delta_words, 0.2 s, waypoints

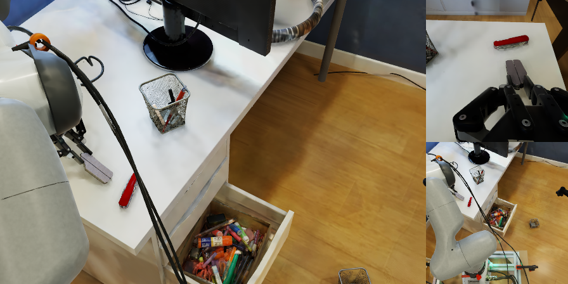R -295 853 637, 66 64 -39, -51 0 -86, 24. Camera 900, 0 78 62, 100 0 0

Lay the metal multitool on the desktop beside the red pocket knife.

R left 6 down 16 away 7 tipaway 0 close 24
